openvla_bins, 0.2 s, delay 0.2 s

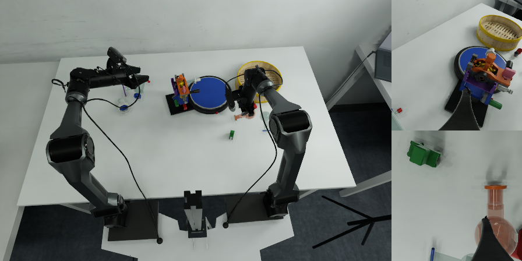R 208 -91 999, 0 46 89, -20 -87 45, 35. L -205 -213 856, 73 -24 64, 63 62 -48, 54. Camera 924, -1 -46 -89

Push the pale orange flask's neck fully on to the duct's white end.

128 128 128 128 128 128 91 128 128 128 128 128 128 141
